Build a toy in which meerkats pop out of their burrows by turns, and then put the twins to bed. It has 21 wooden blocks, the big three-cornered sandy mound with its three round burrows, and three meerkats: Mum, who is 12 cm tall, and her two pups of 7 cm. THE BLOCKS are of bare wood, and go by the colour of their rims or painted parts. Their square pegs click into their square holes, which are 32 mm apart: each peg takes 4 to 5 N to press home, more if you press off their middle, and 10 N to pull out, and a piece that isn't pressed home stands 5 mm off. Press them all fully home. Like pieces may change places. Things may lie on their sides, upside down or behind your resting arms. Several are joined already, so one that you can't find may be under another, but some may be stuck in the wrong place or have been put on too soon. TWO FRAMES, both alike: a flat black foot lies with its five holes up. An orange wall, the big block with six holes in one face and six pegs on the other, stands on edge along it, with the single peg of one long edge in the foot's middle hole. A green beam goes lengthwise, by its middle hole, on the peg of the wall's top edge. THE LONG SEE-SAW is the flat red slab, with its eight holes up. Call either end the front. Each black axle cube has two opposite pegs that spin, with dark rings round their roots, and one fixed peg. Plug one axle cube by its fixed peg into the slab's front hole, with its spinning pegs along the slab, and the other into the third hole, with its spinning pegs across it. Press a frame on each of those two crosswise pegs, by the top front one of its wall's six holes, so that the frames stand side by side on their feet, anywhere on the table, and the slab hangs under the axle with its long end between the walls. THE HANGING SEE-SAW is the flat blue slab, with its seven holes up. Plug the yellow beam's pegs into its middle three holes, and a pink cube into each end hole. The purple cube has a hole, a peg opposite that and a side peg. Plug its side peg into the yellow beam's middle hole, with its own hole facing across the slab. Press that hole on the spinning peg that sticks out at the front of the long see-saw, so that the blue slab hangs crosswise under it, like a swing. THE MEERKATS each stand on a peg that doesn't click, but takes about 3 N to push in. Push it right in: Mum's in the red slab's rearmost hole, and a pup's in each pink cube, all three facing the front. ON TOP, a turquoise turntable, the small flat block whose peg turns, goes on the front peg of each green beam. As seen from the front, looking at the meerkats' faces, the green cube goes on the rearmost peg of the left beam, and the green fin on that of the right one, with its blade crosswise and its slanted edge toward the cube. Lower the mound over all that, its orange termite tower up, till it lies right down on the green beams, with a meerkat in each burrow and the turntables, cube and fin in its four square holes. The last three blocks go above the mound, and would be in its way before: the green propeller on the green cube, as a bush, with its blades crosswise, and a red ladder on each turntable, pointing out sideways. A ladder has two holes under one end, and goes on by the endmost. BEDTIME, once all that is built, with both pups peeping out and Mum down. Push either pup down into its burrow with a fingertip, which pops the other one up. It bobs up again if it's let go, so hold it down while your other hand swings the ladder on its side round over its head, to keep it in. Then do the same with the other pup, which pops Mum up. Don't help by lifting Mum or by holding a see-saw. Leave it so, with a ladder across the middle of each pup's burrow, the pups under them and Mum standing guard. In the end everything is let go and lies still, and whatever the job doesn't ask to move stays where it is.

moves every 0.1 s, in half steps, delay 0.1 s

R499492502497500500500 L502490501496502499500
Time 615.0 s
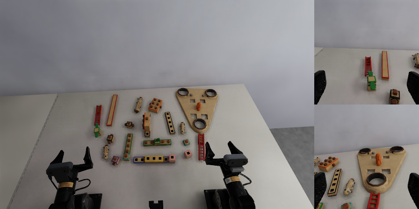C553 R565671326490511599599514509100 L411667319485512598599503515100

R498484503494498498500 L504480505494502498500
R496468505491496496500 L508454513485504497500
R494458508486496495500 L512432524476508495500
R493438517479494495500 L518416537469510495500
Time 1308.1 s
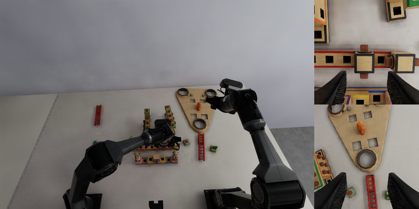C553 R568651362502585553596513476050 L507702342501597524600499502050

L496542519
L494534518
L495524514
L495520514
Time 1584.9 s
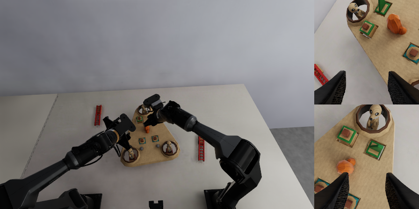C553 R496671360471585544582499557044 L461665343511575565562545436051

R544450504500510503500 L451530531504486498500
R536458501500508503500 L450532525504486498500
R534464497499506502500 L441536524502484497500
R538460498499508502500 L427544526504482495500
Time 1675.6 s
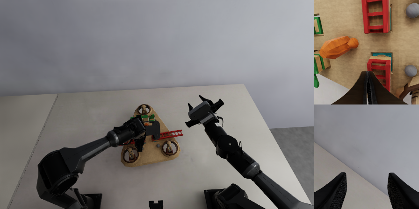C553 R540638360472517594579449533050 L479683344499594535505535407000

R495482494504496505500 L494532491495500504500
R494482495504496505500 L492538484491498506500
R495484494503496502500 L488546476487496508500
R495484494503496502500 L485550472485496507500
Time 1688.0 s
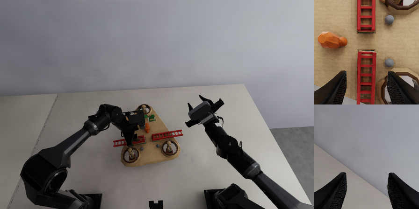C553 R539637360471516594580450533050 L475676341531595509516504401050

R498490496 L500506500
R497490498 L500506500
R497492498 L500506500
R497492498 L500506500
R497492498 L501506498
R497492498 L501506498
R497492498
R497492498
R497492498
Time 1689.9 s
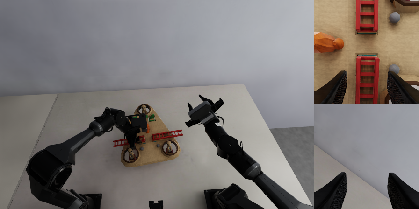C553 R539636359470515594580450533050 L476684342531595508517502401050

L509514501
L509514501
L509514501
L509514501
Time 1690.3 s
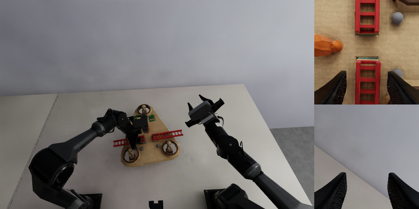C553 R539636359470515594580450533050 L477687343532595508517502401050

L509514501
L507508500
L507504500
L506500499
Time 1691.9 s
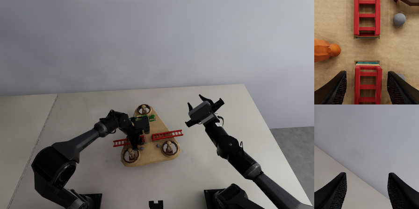C553 R539636359470515594580450533050 L479689343532595508516503401042

L500500500500500500466
L500500500500500500471
L500500500500500500471
L500498500500500500471
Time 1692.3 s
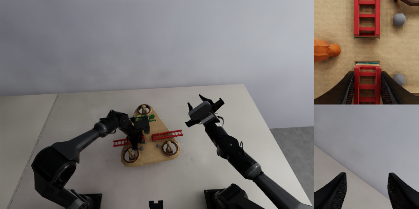C553 R539636359470515594580450533050 L479689343532595508516503401031

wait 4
R485518497496496499500 L500500500499500504490
R467536494491492499500 L500500500498500506490
R452556488488490496500 L500500500497500508490
R444572485483488493500 L500498500496500509490
R451572489484492491500 L500498500497500508490
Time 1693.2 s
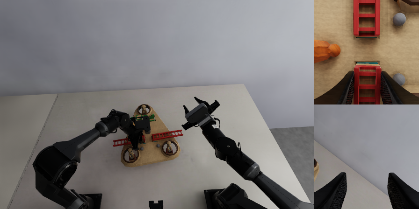C553 R533639357463517592578452540050 L479689343529595507516502401031

R455574487485492489500 L500500500497500508490
R454576482485492489500 L500500500497500508490
R454572479488492489500 L500498500497498508490
R454572475488492489500 L500498500497498508490
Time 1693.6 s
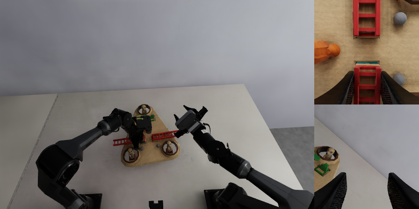C553 R523649353457526586573453550050 L479689343526596506515502401031

R455572470491490489500 L500500500497498508490
R458570470492490487500 L498500499497500508490
R458568465494490488500 L498498499498500506490
R459566461495490487500
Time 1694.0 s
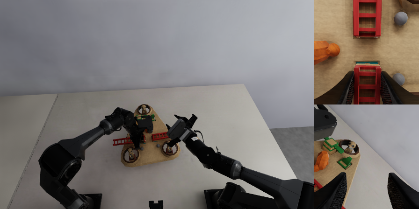C553 R515659347451533581566453559050 L479689343523597504516501401031

R464562462497490488500
R466560458497488488500
R465560455499488487500
R467558454499488487500
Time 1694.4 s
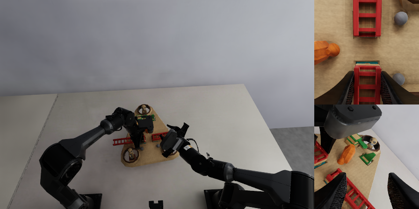C553 R508667340447538576559452565050 L479689343522597504516501401031

R471552455501488488500
R479546458503488490500
R484540464504490491500
R488534472504492491500
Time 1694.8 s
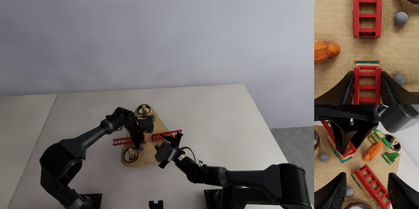C553 R501676330442542569550451572050 L479689343522598504516501401031

R493524483505496494500
R497520488505496494500
R498520489504498495500
R500518490504498495500
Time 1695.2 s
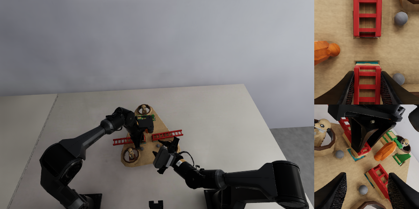C553 R499679327440543567546450574050 L479689343522598504516501401031

R500518490506498495500
R501516491506498495500
R500516493506498495500
R502514494505498496500
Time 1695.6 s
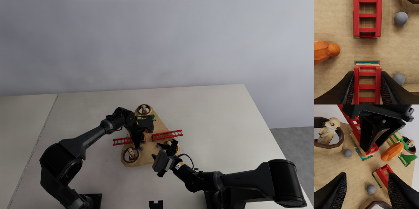C553 R498681323438544565543449575050 L479689343522598504516501401031

R504512498505500496500
R506510502
R506508505505502496500
R505508506
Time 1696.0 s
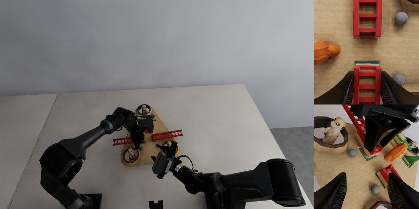C553 R497682322437544565542449575050 L479689343522598504516501401031

R505506506
R508506506
R506506505
R505506506
R507506507
R507506507
R508506506
R506506505
R508506506
R507506507 L497510498496498502490
R507506507 L492520494492498504490
R507506507 L487528491490498507490
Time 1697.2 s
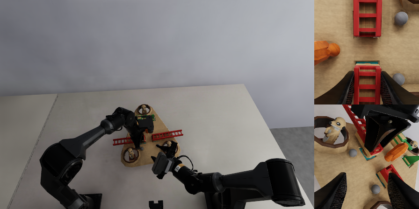C553 R497682322437544564541449575050 L479689343521598504516501401031

R508506506 L485536487489500509490
R508506506 L484538484489500509490
R506504505 L481540482487500511490
R504504505 L483538483487500511490
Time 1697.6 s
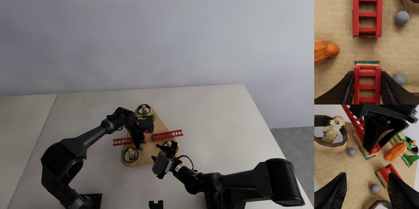C553 R497682322438544565542448575050 L479690343521598503516500401031

R504504505 L483538483489500509490
R505504504 L493522490493498503490
R505504504 L501506498498498499490
R505504504 L501508498
R504504505 L498510496
R504504505 L499510494
R505504504 L499510494
R505504504 L497510493
R505502504 L496510495
R505502504 L496510495
R505504504 L499510494
R504502505 L499510494
R505504504 L499510494
R505504504 L496510495
R505504504 L496510495
R505504504 L498510496
R505504504 L494512491493498503490
R505502504 L488512489492498504490
L483524486490500507490
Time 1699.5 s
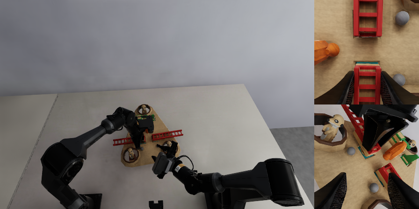C553 R498683323438543566542447574050 L479690343521598503517500401031

L478536482487500511490
L475540480486500512490
L474542479486500512490
L475542480486500512490
L476540478486500512490
L489520487492498504490
L501500498498496496490
L500502497
L498506496
L496506495
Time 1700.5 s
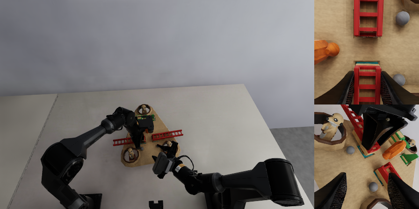C553 R498683323439543566542447574050 L479690343521598503517499401031

L496506495
L497506493
L496506495
L496506495
L496506495
L496506495
L497506493
L496506495
L496506495
L497506493
L494510491495502504490
L490514490493504510490
L483528486491504513490
L475542480488504516490
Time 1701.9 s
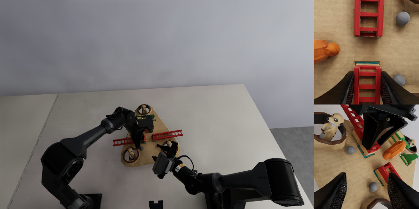C553 R498683323439543566542447574050 L479690343522598502518499402031

L474544479486504517490
L470548476484504518490
L472546477486504517490
L472546477486504517490
L488522489494502508490
L504496501501500498490
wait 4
L500502500500500500520
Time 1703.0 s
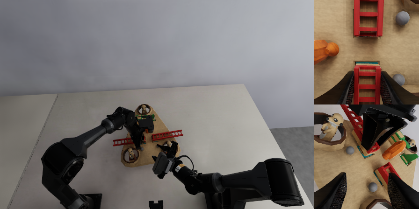C553 R498683323439543566542447574050 L479690343521598502517498402031

L500504500500500500520
L500502500500500500516
hold
hold
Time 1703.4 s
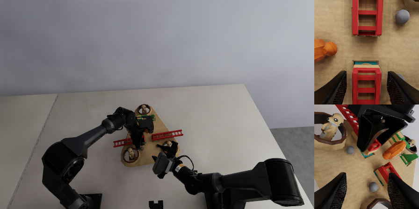C553 R498683323439543566542447574050 L479691343521598502517498402049

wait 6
L499486502504500498500
L498472503506500495500
L493450503509500491500
L489434502513500489500
R481498499494494501500 L473426507515496489500
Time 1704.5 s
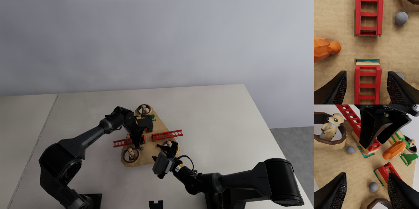C553 R498683323439543566542447574050 L479688343522597504518500402049

R464496496492490501500 L456426513515490489500
R454496492489488502500 L453436513513488492500
R444494489486484502500 L445444512512484494500
R435490488480482503500 L437448512512482494500
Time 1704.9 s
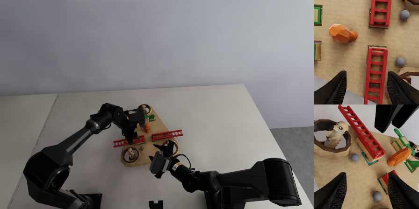C553 R493682323435545562538449577050 L472676345527595513524507403049

R428488487478478504500 L426448514513480495500
R447492489483484503500 L449462510510486497500
R451492492484482501500 L447464506511486498500
R446490496484480498500 L436462503511482498500
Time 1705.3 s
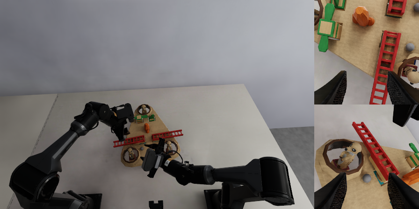C553 R484680321429548551531456584050 L462670347527594521534511407049

R438484497480478498500 L423454504514478498500
R455488495484482498500 L443464504511484498500
R461490496486482495500 L444466499511484498500
R462490502485480494500 L435464495513482499500
